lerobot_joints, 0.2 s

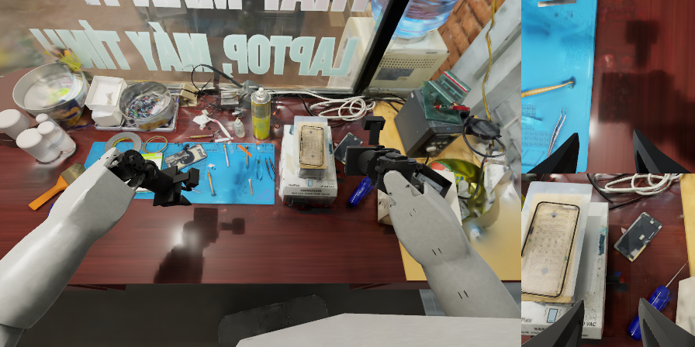R joints 14 -23 5 128 -65 -55 -59, 473 -276 238, 66 -15 -74, -22 -98 0, 43. L joints 24 48 -44 -95 -10 17 72, 502 193 128, -7 -43 -90, -99 16 -1, 43. Torso joints -189. Base. Head -12 62. Camera 170 47 818, 46 -10 -88, -21 -98 0
{"right_j1.pos": 13.6, "right_j2.pos": -23.3, "right_j3.pos": 5.5, "right_j4.pos": 127.6, "right_j5.pos": -64.5, "right_j6.pos": -54.6, "right_j7.pos": -59.2, "right_grip.pos": 48, "left_j1.pos": 24.0, "left_j2.pos": 48.3, "left_j3.pos": -44.4, "left_j4.pos": -95.0, "left_j5.pos": -9.6, "left_j6.pos": 16.7, "left_j7.pos": 72.2, "left_grip.pos": 48, "t1.pos": -189.1, "forward.pos": 0.0, "left.pos": 0.0, "turn_left.pos": 0.0, "pan.pos": -12.3, "tilt.pos": 62.0}

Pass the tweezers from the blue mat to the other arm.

{"right_j1.pos": 13.5, "right_j2.pos": -23.3, "right_j3.pos": 5.5, "right_j4.pos": 127.6, "right_j5.pos": -64.5, "right_j6.pos": -54.6, "right_j7.pos": -59.2, "right_grip.pos": 47, "left_j1.pos": 24.0, "left_j2.pos": 48.3, "left_j3.pos": -44.4, "left_j4.pos": -95.0, "left_j5.pos": -9.6, "left_j6.pos": 16.7, "left_j7.pos": 72.2, "left_grip.pos": 48, "t1.pos": -189.1, "forward.pos": 9.6, "left.pos": -0.9, "turn_left.pos": 0.3, "pan.pos": -12.3, "tilt.pos": 62.0}
